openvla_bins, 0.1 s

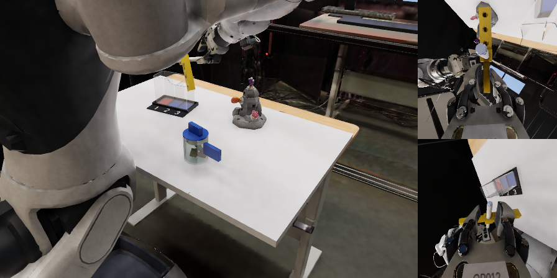R -20 -249 962, -47 23 85, 26 96 -11, 33. L -87 -266 946, 85 45 29, -33 1 94, 14. Camera 490, 0 -85 -53

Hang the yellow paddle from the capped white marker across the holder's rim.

128 128 128 128 128 128 68 128 128 128 128 128 128 0
